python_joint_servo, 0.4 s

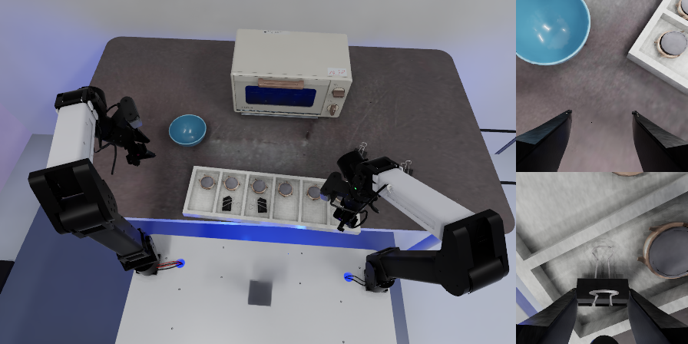R joints 24 71 40 -56 1 -36, 170 -234 31, 0 0 -100, 86 -51 0, 40. L joints 22 87 71 -70 28 82, 283 333 139, 24 -41 -88, -87 -49 -1, 49. Camera -175 11 857, 49 2 -87, 6 -100 2
right.servo_j([0.411, 1.247, 0.697, -0.980, 0.017, -0.635])
right.gripper.move(0.040)
left.servo_j([0.390, 1.525, 1.245, -1.225, 0.494, 1.428])
left.gripper.move(0.049)

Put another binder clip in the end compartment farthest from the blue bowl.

right.servo_j([0.407, 1.248, 0.687, -0.956, 0.013, -0.648])
right.gripper.move(0.051)
left.gripper.move(0.050)
